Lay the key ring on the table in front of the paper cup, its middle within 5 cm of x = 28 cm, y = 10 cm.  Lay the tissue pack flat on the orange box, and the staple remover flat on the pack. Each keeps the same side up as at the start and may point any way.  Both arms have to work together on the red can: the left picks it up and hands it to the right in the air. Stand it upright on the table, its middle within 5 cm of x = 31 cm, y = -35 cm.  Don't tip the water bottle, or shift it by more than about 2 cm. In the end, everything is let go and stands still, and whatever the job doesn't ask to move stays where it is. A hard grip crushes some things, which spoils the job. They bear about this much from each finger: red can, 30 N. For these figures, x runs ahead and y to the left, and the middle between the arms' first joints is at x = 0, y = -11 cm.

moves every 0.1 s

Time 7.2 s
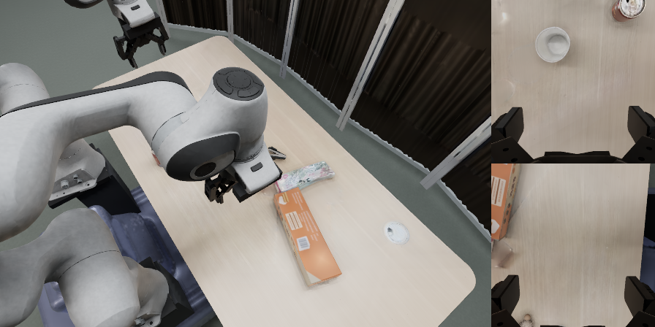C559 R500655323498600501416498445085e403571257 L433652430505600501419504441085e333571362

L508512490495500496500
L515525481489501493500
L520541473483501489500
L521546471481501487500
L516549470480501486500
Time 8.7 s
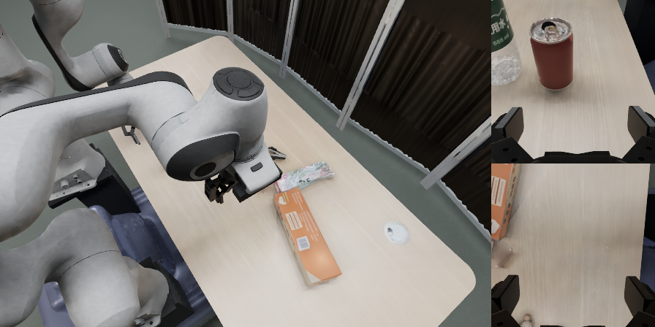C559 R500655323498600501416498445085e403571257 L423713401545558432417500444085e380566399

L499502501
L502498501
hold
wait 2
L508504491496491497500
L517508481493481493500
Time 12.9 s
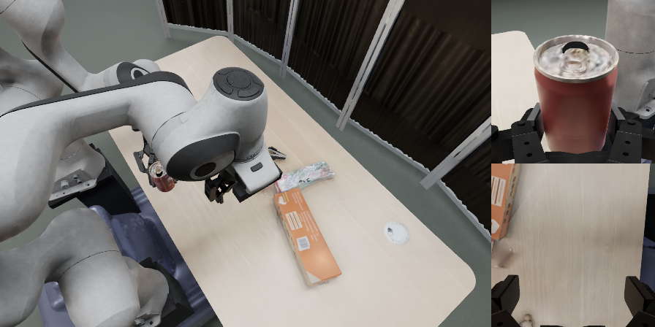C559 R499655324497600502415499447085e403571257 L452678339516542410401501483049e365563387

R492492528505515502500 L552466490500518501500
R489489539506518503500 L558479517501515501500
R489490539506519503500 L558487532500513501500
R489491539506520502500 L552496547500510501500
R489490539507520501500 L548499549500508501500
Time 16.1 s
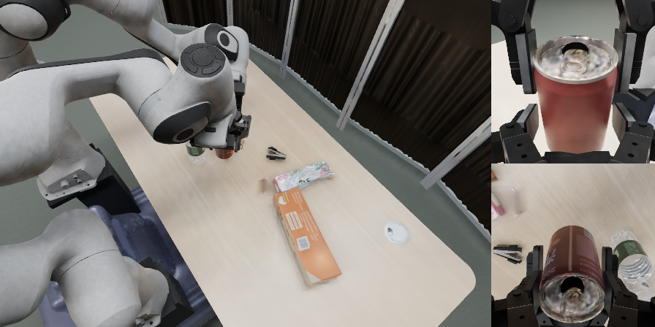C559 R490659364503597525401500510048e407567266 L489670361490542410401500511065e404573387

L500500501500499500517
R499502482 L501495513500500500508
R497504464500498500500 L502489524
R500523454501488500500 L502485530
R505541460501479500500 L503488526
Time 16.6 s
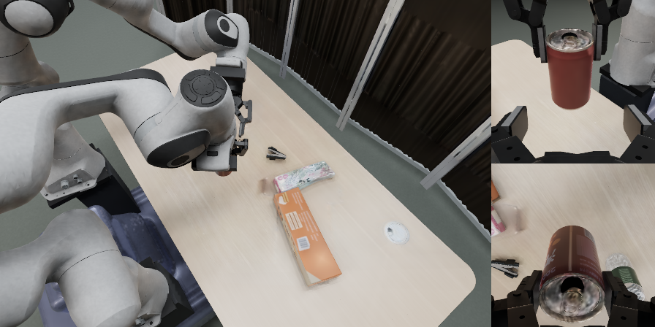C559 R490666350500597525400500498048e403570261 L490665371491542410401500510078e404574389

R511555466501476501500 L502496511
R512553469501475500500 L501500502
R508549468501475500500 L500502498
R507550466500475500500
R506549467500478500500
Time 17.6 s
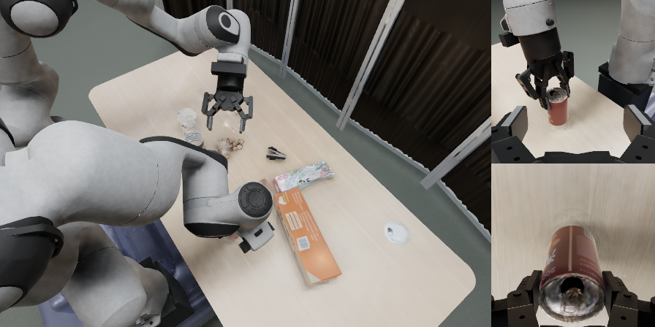C559 R495711323484597520422500438048e439562276 L491665372490542410401500511078e404574390

R501513501
R500509502
R500504502500499500527
R500501501500499500527
R500501500500500500523
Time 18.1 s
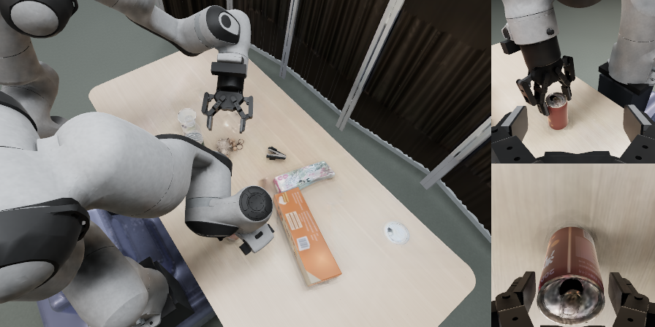C559 R495715323484597520422500437064e443563280 L491665372490542410401500511078e405574390

R501500501500500500515
R500500501500500500506
hold
hold
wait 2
R502485497 L502514513507505499486
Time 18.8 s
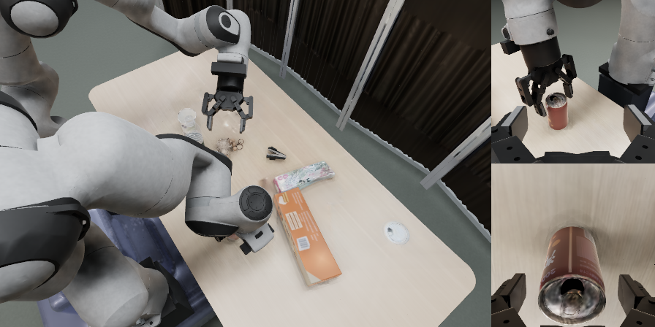C559 R496714323484597519422500437075e441563279 L491666373489544411401500512077e406575390

R505471495 L505529527515511498486
R507455490 L506544540521516496489
R506452488 L505549542521517495500
R504463490 L500553543520516494500
R504472494 L497552542519515493500
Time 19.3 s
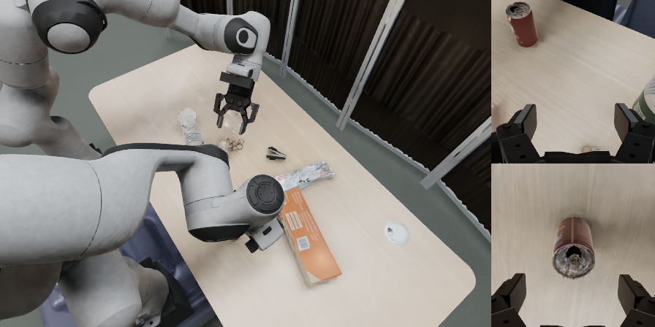C559 R499694319484597520422500437075e424564265 L493690394474573437408500539064e416582389

R501490496 L494552540518514492500
R500497498 L492552537516513492500
L492542528512510494500
L493531521508507495500
L497511510504504497500
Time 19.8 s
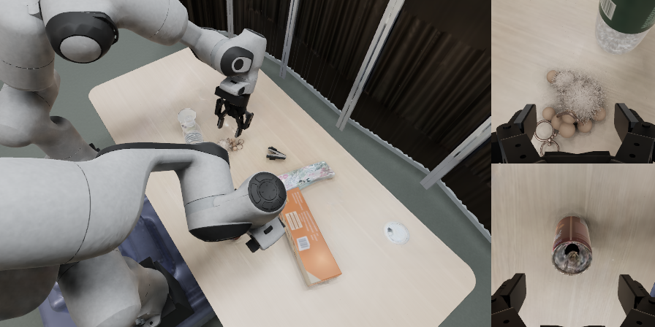C559 R499693319483597520422500437075e422564264 L490711409474588460417500555064e420586388

L498502503
L499498499
L499498500
L498499501
L498499501
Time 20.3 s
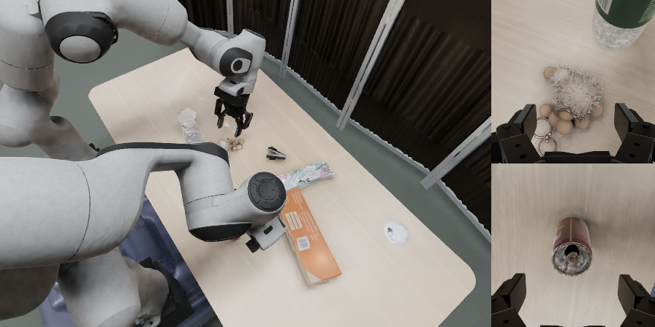C559 R499693319484597520422500437075e422564264 L490712409474588461417500556064e420586388

hold
hold
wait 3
L496513495500499500500
L491526489
L490535486500498500500
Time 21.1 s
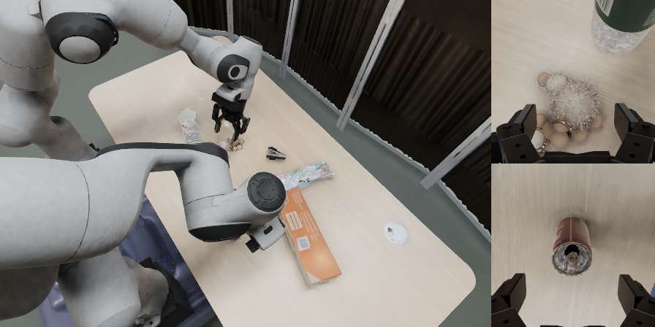C559 R499693319484597520422500437075e422564264 L486718406474588461416499555064e420586388

L493533487
L496521491
L497515494
L499507498500500499460
L501504500500500499460
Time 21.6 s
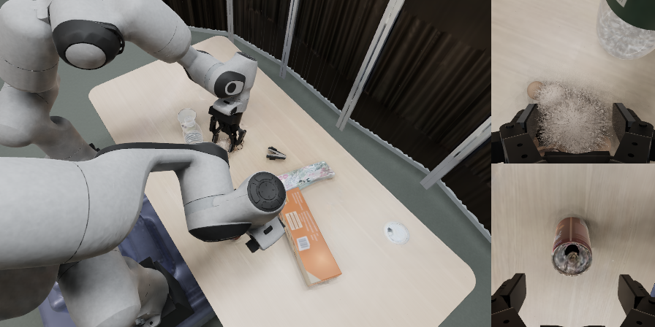C559 R499693319484597520422500437075e422564264 L484726403474588461416500554056e423589387

L502501500500500500460
L501501500500500500460
L501501500500500500460
L501501500500500500469
L501501500500500500472
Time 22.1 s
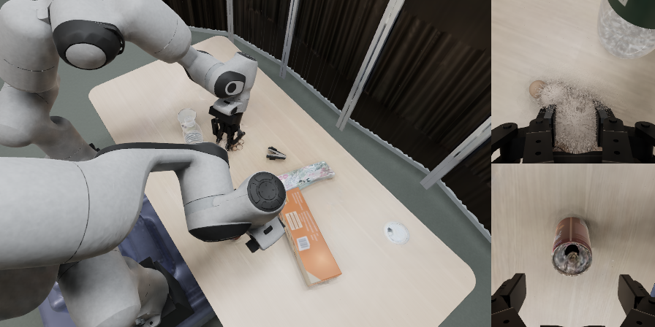C559 R499693319484597520422500437075e422564264 L484727403474588461416500554028e422588387

L501501500500500500472
L500501500500500500472
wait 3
L502480504
L504460508
L493439516
L480437522
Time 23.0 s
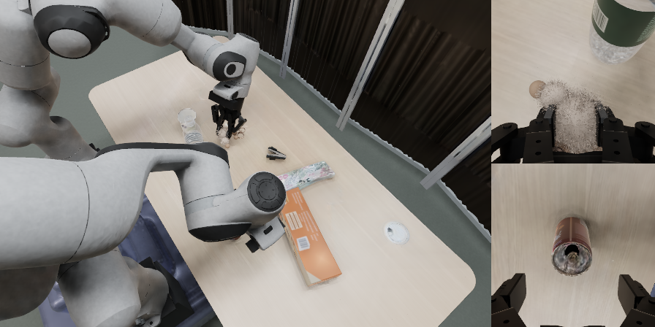C559 R499693319484597520422500437075e422564264 L484709407475588460416500554028e414581388

L465446526
L460451527
L457452526
L458450526
L455453525
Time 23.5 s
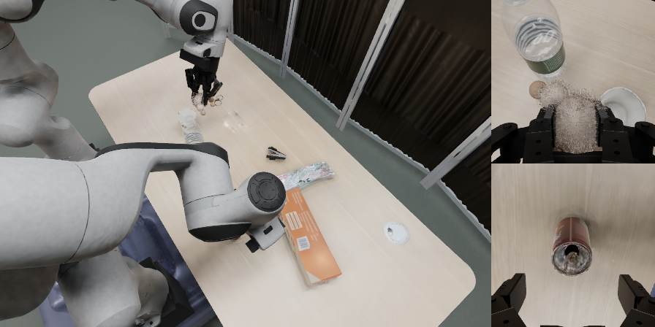C559 R499693319484597520422500437075e422564264 L464683421475588460416500554028e391568392

L453456524
L444478514
L437496505
L443528488
L454544480
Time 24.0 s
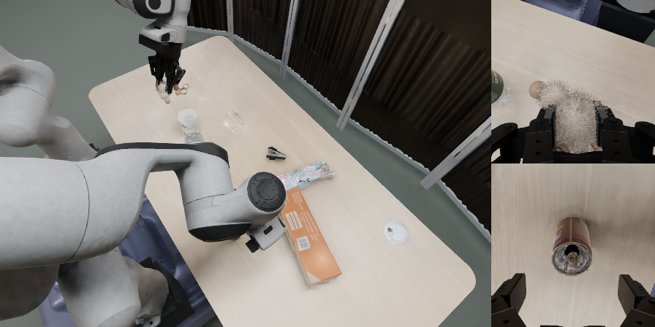C559 R499693319484597520422500437075e422564264 L436680424474588459416500554028e367563392

L467556473
L472557473
L478556473
L480557473
L487547478
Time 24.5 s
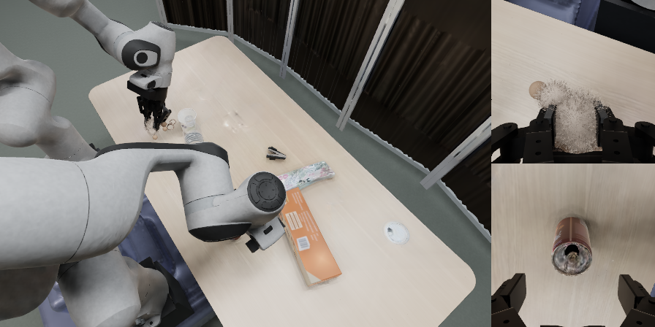C559 R499693319484597520422500437075e422564264 L421712408474588460416499554028e372564392

L492534483
L498513493
L499503498
L501498501
hold
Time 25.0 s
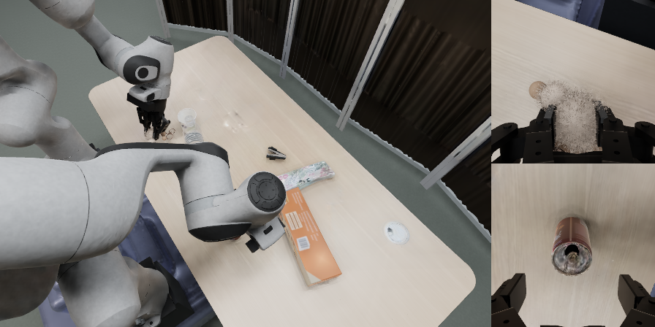C559 R499693319484597520422500437075e422564264 L421716407474588460416500554028e379565392

hold
hold
L500509500
L500520500
L500525500
L502522500
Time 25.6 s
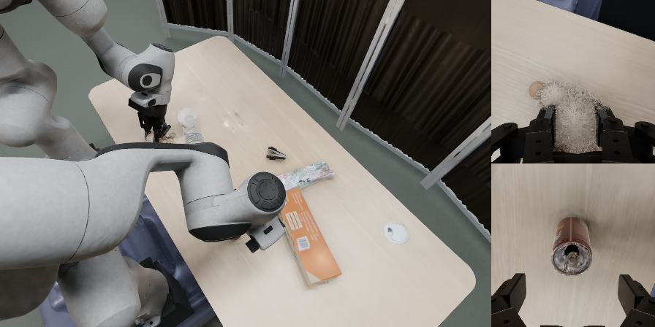C559 R499693319484597520422500437075e422564264 L420723407474588461416499554028e387567393

L504512500
L502508501
L501505501500500500534
L501503500500500499534
L501502500500500499534
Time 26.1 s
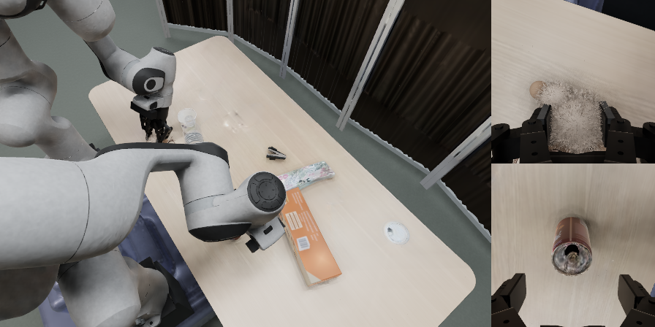C559 R499693319484597520422500437075e422564264 L420725407474588460416500554041e391568392

L500501500500500500525
L500501501500500500516
L501501501500500500507
hold
hold
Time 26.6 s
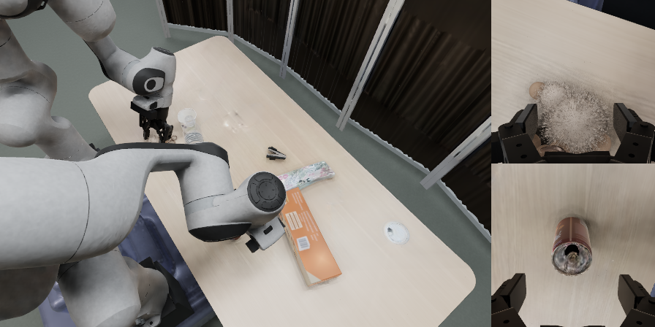C559 R499693319484597520422500437075e422564264 L420726407474588460416500554062e390568393

hold
hold
hold
R513504512499493499510 L502485503
R526508523498486498510 L504469506
R541514538496480497507 L506451510
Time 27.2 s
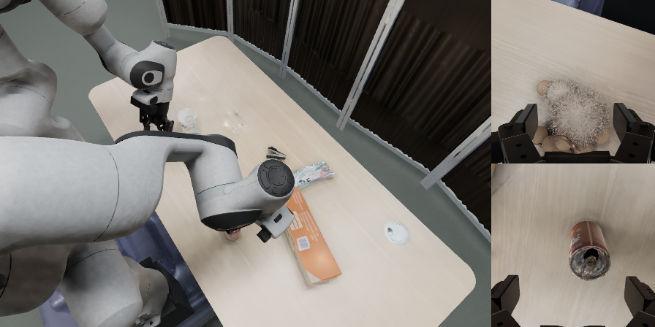C559 R506694325484598515433500426085e431563271 L422718408475588460416501554062e383566393

R545516542496476496500 L504446511
R547514542497476495500 L502458509
R546514540498476496500 L502470506
R547515540498476495500 L500489502
R546515542498476495500 L499497500
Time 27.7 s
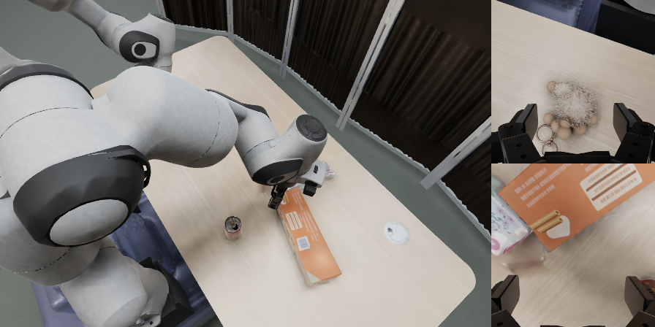C559 R530702346489599503473500404085e456568295 L424702412475588460416501554062e366563392

R546515542498476495500
R546515540499476495500
R546515539500476495500
R544514540500477495500
R535512531500483496500
